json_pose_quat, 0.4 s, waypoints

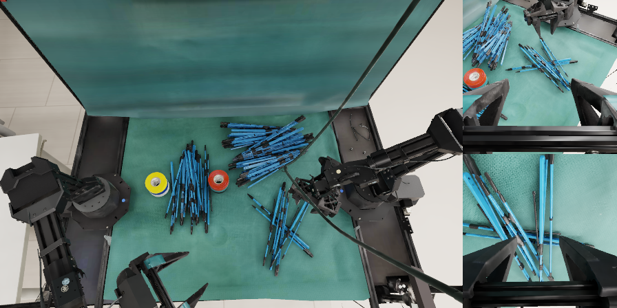R -66 -233 108, -8 10 -99, -57 -82 -3, 42. L -258 96 365, 49 -76 -43, -84 -55 1, 70. Camera -287 19 980, 43 -2 -90, -4 -100 0
{"right": {"position": [-0.066, -0.233, 0.108], "rotation": [0.035, -0.953, 0.297, 0.054], "gripper": 0.042}, "left": {"position": [-0.258, 0.096, 0.365], "rotation": [0.258, 0.746, -0.401, 0.465], "gripper": 0.070}}

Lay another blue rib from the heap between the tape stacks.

{"right": {"position": [-0.065, -0.243, 0.092], "rotation": [0.007, -0.954, 0.296, 0.041], "gripper": 0.043}}
